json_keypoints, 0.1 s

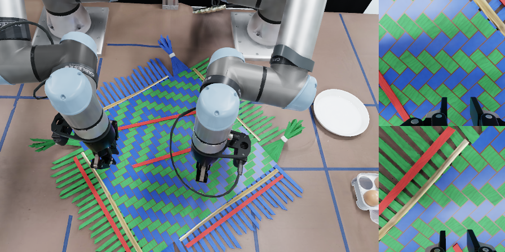R 547 -146 64, 0 10 -100, -98 18 2, 27. L 581 95 65, 2 0 -100, 98 -17 2, 27. Camera 870 14 802, -50 6 -87, 1 100 6
{"right": {"points": [546.4, -157.4, 183.8, 569.8, -149.9, 64.0, 523.2, -141.5, 64.8]}, "left": {"points": [578.7, 95.4, 184.9, 604.6, 91.3, 65.4, 558.0, 99.5, 64.4]}}

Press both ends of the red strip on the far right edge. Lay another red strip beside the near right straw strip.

{"right": {"points": [549.1, -120.3, 177.7, 569.4, -103.2, 58.3, 522.3, -108.4, 58.9]}, "left": {"points": [504.8, 158.7, 177.2, 528.2, 161.5, 57.2, 482.0, 156.3, 57.1]}}
